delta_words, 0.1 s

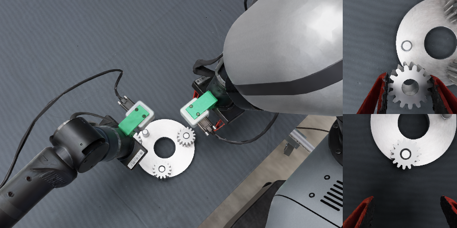R 77 723 235, -27 94 -21, -63 0 78, 61. L -85 739 178, 23 94 25, 75 -1 -67, 42. Camera 805, 0 95 31, 100 0 0

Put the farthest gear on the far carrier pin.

R right 0 open 1 L right 3 down 2 away 3 tipaway 0 close 14
